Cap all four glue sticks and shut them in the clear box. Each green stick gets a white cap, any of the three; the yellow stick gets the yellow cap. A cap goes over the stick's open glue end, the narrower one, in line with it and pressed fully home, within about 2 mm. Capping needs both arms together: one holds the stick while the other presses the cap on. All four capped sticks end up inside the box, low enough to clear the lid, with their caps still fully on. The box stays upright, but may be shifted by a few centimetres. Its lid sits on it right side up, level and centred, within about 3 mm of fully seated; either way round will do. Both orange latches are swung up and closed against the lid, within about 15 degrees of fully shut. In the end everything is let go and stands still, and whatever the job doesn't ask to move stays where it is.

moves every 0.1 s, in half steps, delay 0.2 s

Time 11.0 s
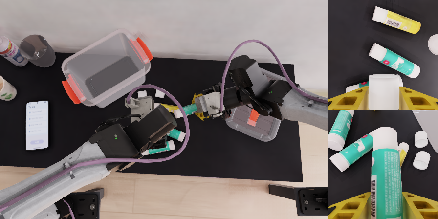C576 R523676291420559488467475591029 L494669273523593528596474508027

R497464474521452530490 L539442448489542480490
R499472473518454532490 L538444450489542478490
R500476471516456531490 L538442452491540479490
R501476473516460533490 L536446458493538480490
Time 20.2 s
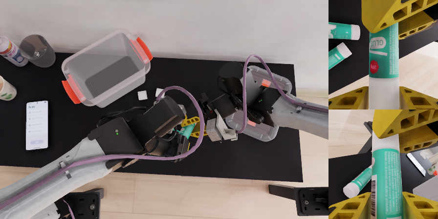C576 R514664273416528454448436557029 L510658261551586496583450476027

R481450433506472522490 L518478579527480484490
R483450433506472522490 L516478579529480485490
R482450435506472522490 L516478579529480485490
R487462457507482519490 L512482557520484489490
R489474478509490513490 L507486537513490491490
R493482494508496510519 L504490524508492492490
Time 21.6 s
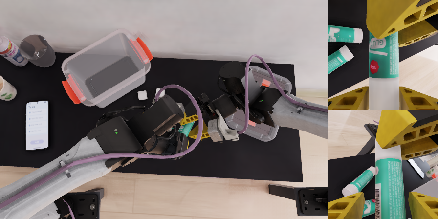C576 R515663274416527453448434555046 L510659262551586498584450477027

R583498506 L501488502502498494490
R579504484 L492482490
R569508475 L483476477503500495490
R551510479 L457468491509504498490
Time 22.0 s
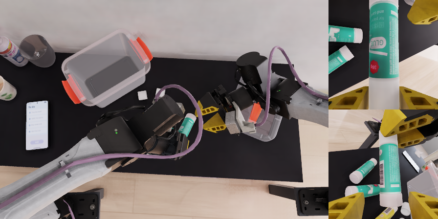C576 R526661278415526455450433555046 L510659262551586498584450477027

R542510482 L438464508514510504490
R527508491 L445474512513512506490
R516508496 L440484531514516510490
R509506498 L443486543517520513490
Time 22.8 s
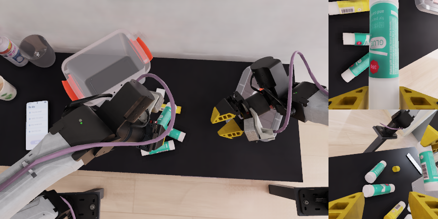C576 R535661274415526454450433554046 L494653270546588505584458467027

R504506501 L447490560517528515490
R503506503 L460488547514522510490
R503506503 L459488543513524512490
R503506503 L455488546515526512490
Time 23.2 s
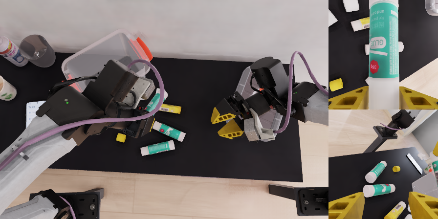C576 R535661274415526454450433554046 L487652279542590508584465458027

R503506503 L446486562517528515490
R503506503 L458490549513522512490
R503506503 L459490545513524512490
R503506503 L455490546511526513490
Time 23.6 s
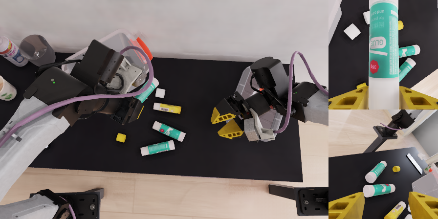C576 R535661274415526454450432554046 L479651288537592511581473449027

R504506501 L447486560513528514490
R502506501 L458490549511522511490
R500504500 L459496545511524513490
L455498546510526515490
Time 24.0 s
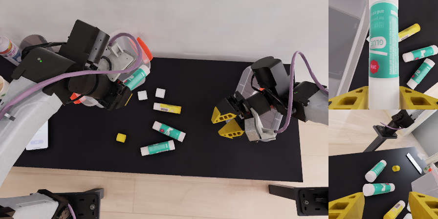C576 R535661274415526454450432554046 L472650296533594514578482440027

L449496561512528516490
L456498548510520511490
L459508545509522513490
L459518545508526515490
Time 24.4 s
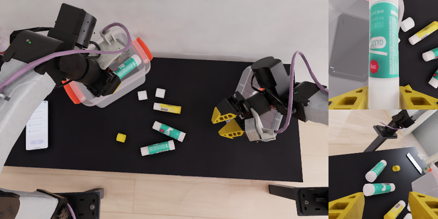C576 R535661274415526454450432554046 L465650305527595516573490433027

L451526559512526516490
L462520548509520513490
L473534540511522511490
L481548538515524512490
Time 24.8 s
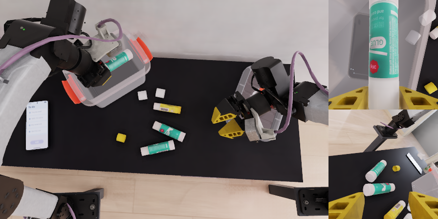C576 R536661274415526454450432554046 L457653312522596517567498426027

L481568540515526514490
L482590528509520513490
L489596524508514508490
L497584518507510504490
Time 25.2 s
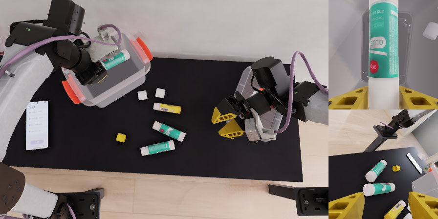C576 R536661274415526454450432554046 L454661316517597520559506420027

L501572519508506500490
L503564521509504498490
L504558518507504498490
L503552513
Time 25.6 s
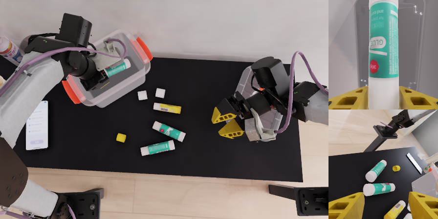C576 R536661274415526454450432554046 L452674316515597520555508417027

L503542511
L502534509
L502522507
L501516504
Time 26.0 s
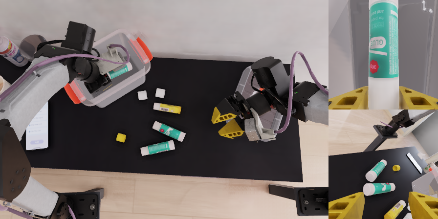C576 R536662274415527454450432554046 L452681318515597521555510417027

L501512502500500500514
L500512500498500499512
L501512498498500499511
L499514496
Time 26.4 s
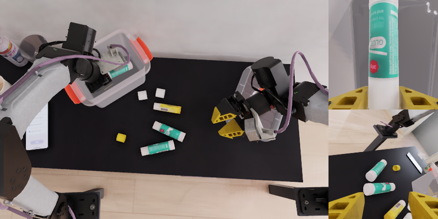C576 R536662274415527454450432554046 L453682319515596523555511417033

L500514494
L500514494
L500496492
L500478494
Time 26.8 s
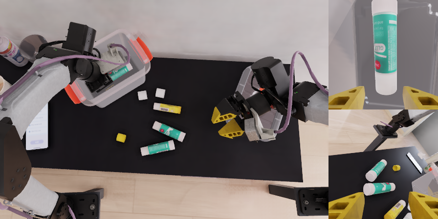C576 R536662274415527454450432554046 L453682319515596524555512417039

L500448492
L501418496
L501414498
L501406488499508498500
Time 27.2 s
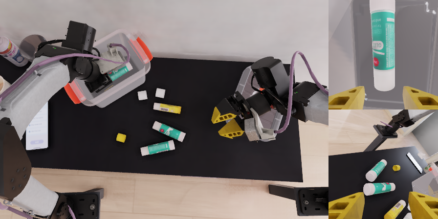C576 R536662274415527454450432554046 L453680319515596522555511417039

L500404477496516499500
L502400469494522498500
L501422471495520497500
L505432450495524497500
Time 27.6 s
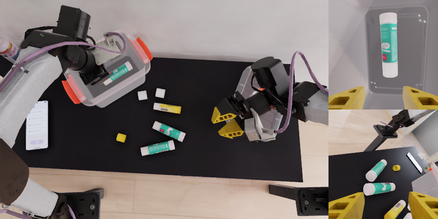C576 R536662274415527454450432554046 L453667320515596523552512415039

L507440427493530496500
L513436414493536494500
L518450403494540492500
L521472392494540492500
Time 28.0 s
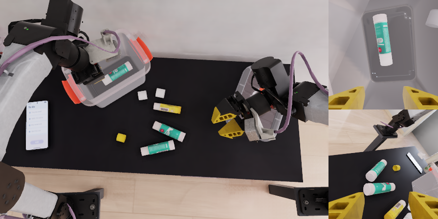C576 R536662274415527454450432554046 L453658315517596521542512410039

L523496384491542494500
L521502413491532494500
L523506421494532492500
L524514419496532493500
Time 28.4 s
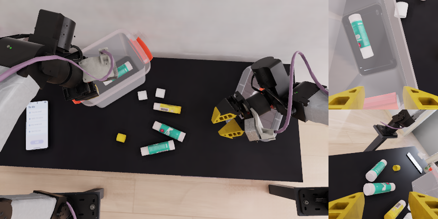C576 R536662274415527454450432554046 L453653301521596517527511404039

L526522401496538491500
L525510428500530492500
L527516439503530488500
L528530441503532488500
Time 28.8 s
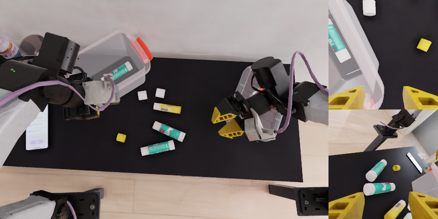C576 R536662274415527454450432554046 L455656289523597511513508401039

L528548425499536487500
L525530447501528490500
L528534458504530486500
L530542465506530487500
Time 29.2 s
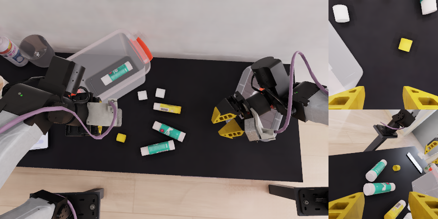C576 R536662274415527454450432554046 L457662279526596507499507400039

L530554456502532486500
L525534469501524488500
L525524484504520486500
L526522488506518487500
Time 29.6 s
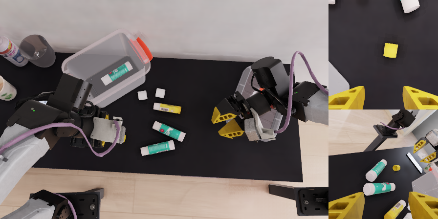C576 R536662274415527454450432554046 L459670273529596504487508401039

L525528484503518488500
L522526481501516490500
L520518487501514490500
L520516489498512491500
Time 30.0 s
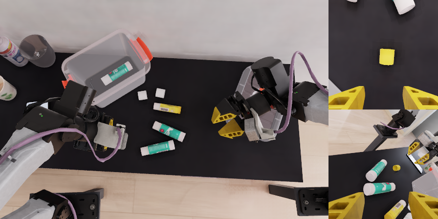C576 R536662274415527454450432554046 L460675271531595504480510403039

L518518488498508491500
L516520488496508493500
L514524485493506494500
L516522488493506494500
